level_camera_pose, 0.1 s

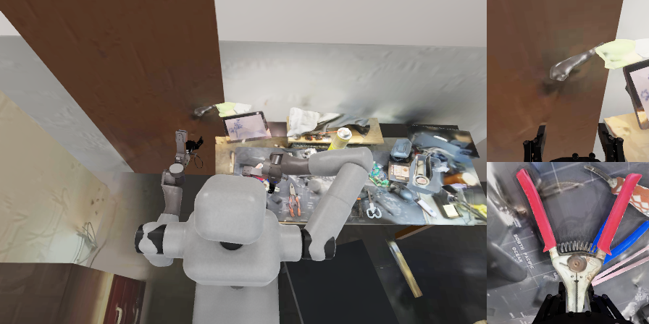R 148 1192 501, 10 99 7, 33 -10 94, 25. L -245 1110 740, 17 31 94, 98 0 -18, 70. Camera 1217, 0 88 48, 100 0 0
R537798375510599507533490594025 L439777435517531594598500482070

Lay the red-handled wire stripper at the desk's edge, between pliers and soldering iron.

R537791375510599507533490594000
